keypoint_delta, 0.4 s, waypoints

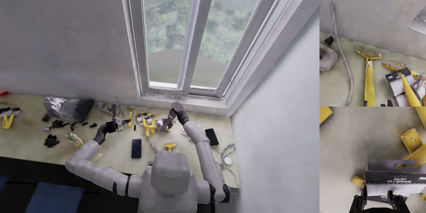R 71 1287 629, -21 98 -2, -81 -17 56, 38. L -263 1232 647, 25 76 60, 94 -34 3, 41. Camera 1328, 1 84 54, 100 -1 0

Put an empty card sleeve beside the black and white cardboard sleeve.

R502465483494500503501500498 L515489500530500471523497503
